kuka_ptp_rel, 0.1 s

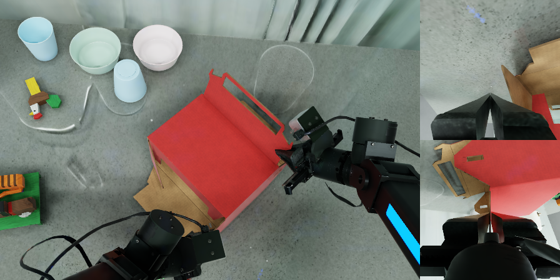R joints -7 108 68 -17 -40 -34, 446 -197 165, 47 59 -66, -67 72 17, 3. L joints -39 111 45 12 24 32, 265 -50 65, 14 -64 -75, 98 21 0, 0. Camera 168 6 853, 40 -9 -91, -2 -100 8

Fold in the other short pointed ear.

R: GRIP(0.0)
L: PTP_REL {A1 -0.17, A2 0.71, A3 0.20, A4 0.50, A5 -0.13, A6 -0.20}
